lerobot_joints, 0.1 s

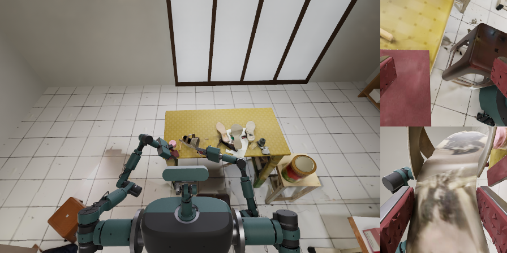R joints 152 -105 81 85 59 -65 -154, 494 -62 188, 36 93 -8, 13 -14 -98, 44. L joints -157 -99 114 -74 -42 90 34, 539 113 74, 2 -63 -78, -93 -29 21, 69. Camera -114 -27 1198, 63 1 -78, 0 -100 -2
{"right_j1.pos": 151.8, "right_j2.pos": -105.1, "right_j3.pos": 81.1, "right_j4.pos": 84.9, "right_j5.pos": 59.5, "right_j6.pos": -65.0, "right_j7.pos": -153.9, "right_grip.pos": 51, "left_j1.pos": -156.9, "left_j2.pos": -99.0, "left_j3.pos": 114.0, "left_j4.pos": -73.8, "left_j5.pos": -41.8, "left_j6.pos": 90.2, "left_j7.pos": 34.2, "left_grip.pos": 81}

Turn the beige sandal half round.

{"right_j1.pos": 151.8, "right_j2.pos": -105.2, "right_j3.pos": 80.9, "right_j4.pos": 85.0, "right_j5.pos": 59.4, "right_j6.pos": -65.0, "right_j7.pos": -153.9, "right_grip.pos": 0, "left_j1.pos": -147.8, "left_j2.pos": -102.7, "left_j3.pos": 111.0, "left_j4.pos": -78.6, "left_j5.pos": -50.6, "left_j6.pos": 80.5, "left_j7.pos": 24.3, "left_grip.pos": 81}
